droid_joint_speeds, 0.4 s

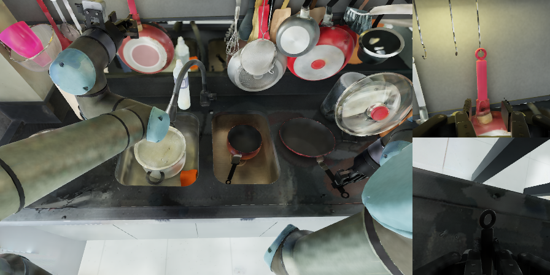R joints 41 -90 130 -117 -85 -59, 336 -450 225, -10 24 -97, -17 95 26, 16. L joints 66 -79 112 -205 -70 183, 706 235 594, 99 -7 -15, -9 -99 -9, 43. Camera 73 3 922, 55 -1 -83, -2 -100 0

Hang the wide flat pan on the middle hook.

[0.10, -0.06, -0.12, 0.28, -0.10, 0.19, 1.00, 0.00, 0.00, 0.00, 0.00, 0.00, 0.00, 0.51]
